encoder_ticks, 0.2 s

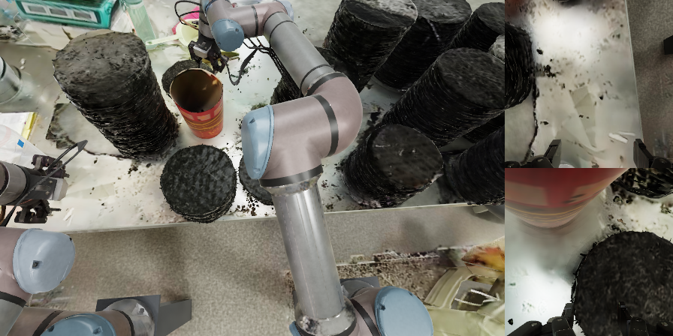R joints 105 -32 39 -104 -80 39, 809 89 90, 7 20 -98, 38 90 21, 50. L joints 82 -123 141 -122 -81 -88, 324 435 168, 27 13 -96, -96 17 -24, 78. Camera 82 2 749, 43 -7 -90, -8 -100 4
3240,1686,2487,868,1140,2487,50,2978,645,3654,660,1127,1047,78

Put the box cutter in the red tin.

3239,1680,2477,880,1141,2487,51,2979,643,3657,658,1130,1054,78
